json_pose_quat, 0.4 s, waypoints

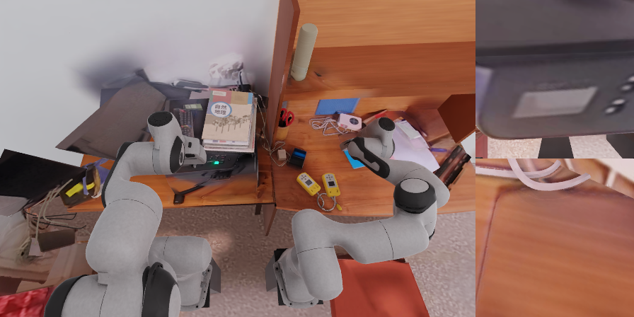R 571 -602 14, 23 6 -97, 25 -97 0, 52. L 328 220 306, 0 0 -100, -1 -100 0, 78. Camera -131 -1 1153, 49 1 -87, -2 -100 -2
{"right": {"position": [0.571, -0.602, 0.014], "rotation": [0.014, -0.985, -0.125, -0.120], "gripper": 0.052}, "left": {"position": [0.328, 0.220, 0.306], "rotation": [0.001, -1.000, 0.006, 0.002], "gripper": 0.078}}

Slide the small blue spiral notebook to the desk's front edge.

{"right": {"position": [0.511, -0.617, 0.015], "rotation": [0.018, -0.980, -0.157, -0.121], "gripper": 0.053}}
